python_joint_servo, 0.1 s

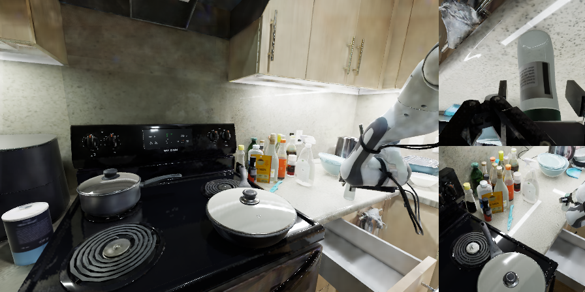R joints -19 41 -16 -112 12 191 8, 610 -448 25, 45 -48 -76, 72 69 -1, 67. Camera 165 467 365, 89 -42 -20, -42 -91 2
arm.servo_j([-0.325, 0.715, -0.273, -1.955, 0.201, 3.331, 0.137])
arm.gripper.move(0.067)

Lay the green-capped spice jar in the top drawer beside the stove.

arm.servo_j([-0.333, 0.732, -0.265, -1.951, 0.200, 3.367, 0.151])
arm.gripper.move(0.025)
